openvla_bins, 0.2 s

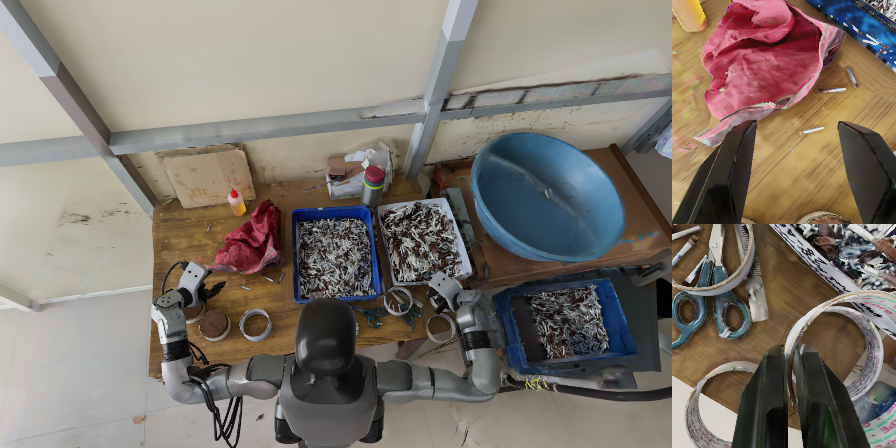R 293 214 1125, -29 12 95, 70 -65 30, 4. L -327 149 1077, 47 -30 83, 81 52 -28, 47. Camera 1166, 2 -48 -88

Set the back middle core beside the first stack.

128 128 128 128 128 128 0 128 128 128 128 128 128 147
